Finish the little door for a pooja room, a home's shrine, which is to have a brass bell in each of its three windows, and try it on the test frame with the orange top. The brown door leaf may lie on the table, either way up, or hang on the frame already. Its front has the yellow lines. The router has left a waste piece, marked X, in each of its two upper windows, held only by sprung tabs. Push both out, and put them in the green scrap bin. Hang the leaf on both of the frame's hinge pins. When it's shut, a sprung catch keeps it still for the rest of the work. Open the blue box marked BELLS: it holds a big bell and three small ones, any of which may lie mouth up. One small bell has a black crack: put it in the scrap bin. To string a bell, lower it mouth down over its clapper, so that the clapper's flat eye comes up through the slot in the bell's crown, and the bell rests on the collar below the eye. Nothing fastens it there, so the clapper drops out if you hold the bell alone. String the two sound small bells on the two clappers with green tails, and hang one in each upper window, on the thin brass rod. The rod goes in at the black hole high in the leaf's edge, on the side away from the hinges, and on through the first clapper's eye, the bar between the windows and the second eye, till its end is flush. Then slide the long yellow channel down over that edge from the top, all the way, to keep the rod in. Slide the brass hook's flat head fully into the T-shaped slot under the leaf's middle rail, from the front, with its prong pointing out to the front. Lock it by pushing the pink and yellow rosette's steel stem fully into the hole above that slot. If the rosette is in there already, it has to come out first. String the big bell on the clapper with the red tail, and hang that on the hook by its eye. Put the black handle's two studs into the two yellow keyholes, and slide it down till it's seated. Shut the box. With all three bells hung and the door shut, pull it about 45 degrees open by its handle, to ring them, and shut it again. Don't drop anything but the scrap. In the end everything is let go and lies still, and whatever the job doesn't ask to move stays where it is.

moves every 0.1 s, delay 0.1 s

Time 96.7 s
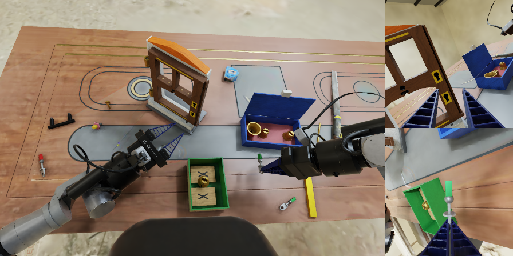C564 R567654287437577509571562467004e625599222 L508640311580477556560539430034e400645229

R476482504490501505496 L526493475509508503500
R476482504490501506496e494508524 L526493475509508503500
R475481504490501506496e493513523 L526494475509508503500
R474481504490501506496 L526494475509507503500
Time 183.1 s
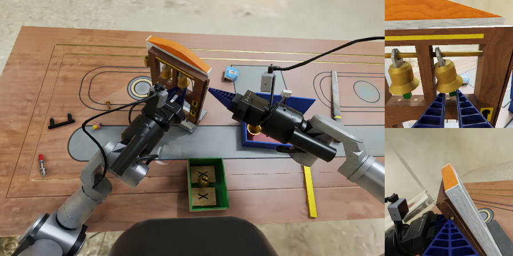C564 R524616332415499553546550574000e620594242 L507632345553499585585500447018e429657241

R498503503 L501499500500500500482
R499504502 L502500499500500500490
R500504502 L504500498501500500491e498499502
R501505501 L505500497500500500491e499499502
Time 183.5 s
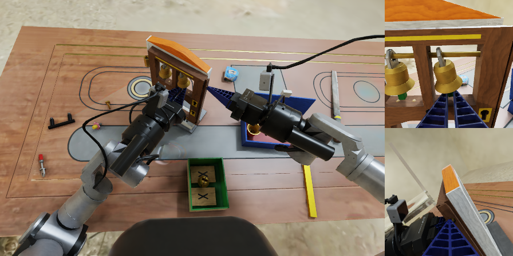C564 R523616333415499553546549574000e619594243 L508632344553499585585499447010e430657241

R501505501 L505500496
R501504501 L503500498500500501514
R501505501 L502500499501500501508
R501505501
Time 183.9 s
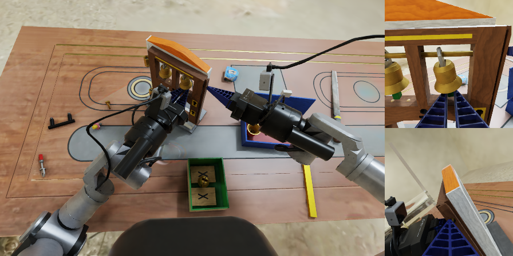C564 R523616333415499553546549574000e619594243 L509632343553499585585500447015e430657241

R501504501
R501505501
R501505501
R501504501
R501504501
R501505501
R501505501
R501504501
R501504501
R501505501
R501505501
R501504501
R500504501
R500504501
R501504501
R501504501
R500504501
R513506493500498497500 L492500488
R526507486501497496500 L483500475
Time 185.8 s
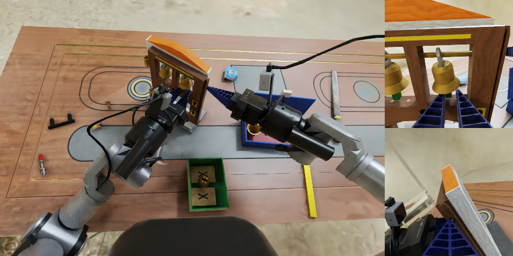C564 R524616331414500551545549575000e620593242 L509631342553499585585500447017e428657240

R522507492501499497500 L487501482
R515511495503497494514 L492493481499504499516
R516513494506493491506 L492486474499508500516
R517511498504495492500 L491486478500506500509
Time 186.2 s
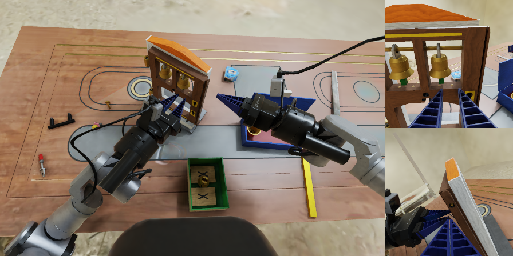C564 R532618327411504546543540581007e621590239 L504630332558500581581500442032e421655237

R516511497504495492500 L507482490501508500517
R517512494506493490500 L521478497500512500517
R516512497505494492505 L520478501501511500509
R518512496506493491506 L509490502501505501500
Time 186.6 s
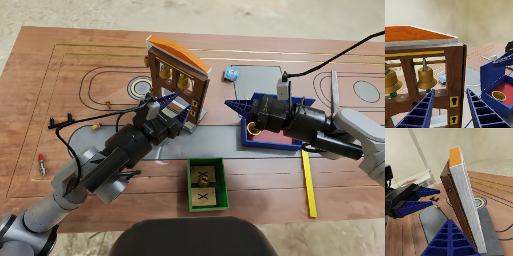C564 R537622325408511538539529587003e620589239 L510622329569499572572499431049e414649241

R521515493507491488505 L501499501
R524516494508491487500
R523515494508491488500
R523516493508490488500
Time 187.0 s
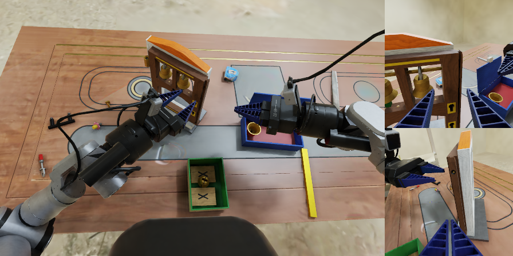C564 R544626322406522527531514594006e620589240 L510622329570499572572500430049e413647244

R524515493509490487500
R524515494509491487506
R523515493508491488506
R522515493508490488506
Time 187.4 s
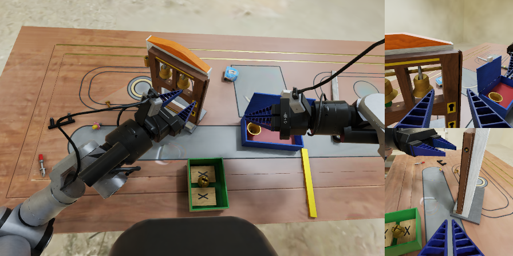C564 R553632318408536517517496599010e619589242 L510622329570500572572500430049e413647244

R523514493509490487500
R523513493509490487500
R523513493508490488500
R523512493509490488500
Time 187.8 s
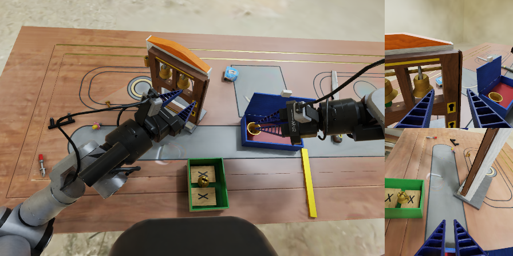C564 R564639314415552507496481598014e619588243 L510622329570500572572500430049e413647244

R522512493509490488500
R522511493509490488506
R522511494509490488506
R522511493509490488506
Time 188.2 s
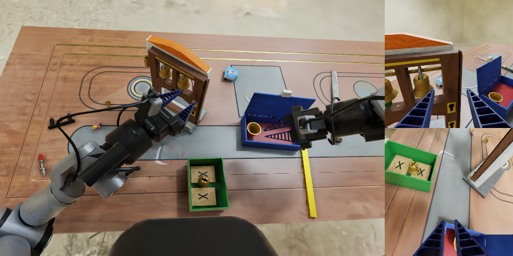C564 R573644310425566502477470593019e619586242 L510622329570500572572500430049e413647244

R521512492509490488500
R522512492509490487500
R522512492509490487500
R521512493509490488500
